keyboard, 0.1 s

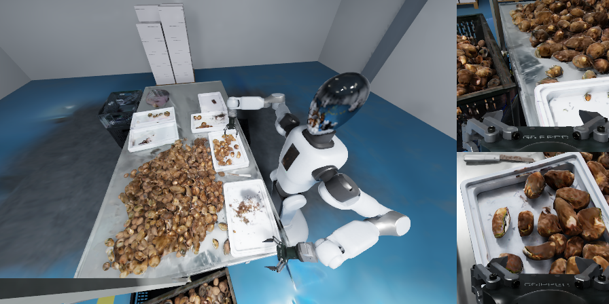R 22 907 998, -6 90 -43, -99 0 13, 91. L 173 909 134, -82 57 6, 6 -2 100, 102. Camera 1052, 0 74 67, 100 0 0

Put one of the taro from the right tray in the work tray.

R> d15 f11 s17 q1 x33
